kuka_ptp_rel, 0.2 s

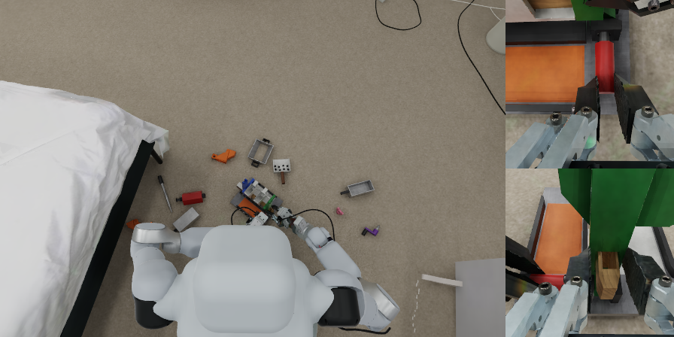R joints -67 56 -5 78 14 12 -20, 360 -87 67, 54 68 -49, 78 -63 0, 26. L joints 29 -67 68 -88 -65 19 -45, 310 -55 31, 45 -29 -84, -62 -78 -6, 15. Camera 43 -14 1495, 34 0 -94, 1 -100 0

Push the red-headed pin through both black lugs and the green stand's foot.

R: PTP_REL {A1 0.03, A2 -0.03, A3 0.02, A4 -0.02, A5 0.05, A6 0.01, A7 -0.05}
R: GRIP(13.3)
L: PTP_REL {A1 -0.10, A2 -0.07, A3 -0.10, A4 0.24, A5 -0.01, A6 -0.19, A7 0.38}
L: GRIP(0.0)
